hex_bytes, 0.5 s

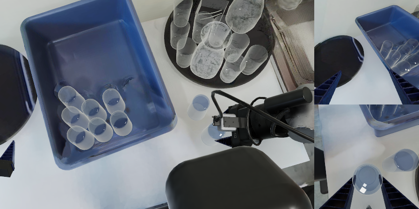R 175 886 158, -60 80 -2, -2 0 100, 52. L -406 745 107, 8 58 81, 99 2 -11, 103. Camera 1013, 0 97 26, 100 0 0

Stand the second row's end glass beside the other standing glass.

77D8028B77FD8037FB9AA800800800800800800000
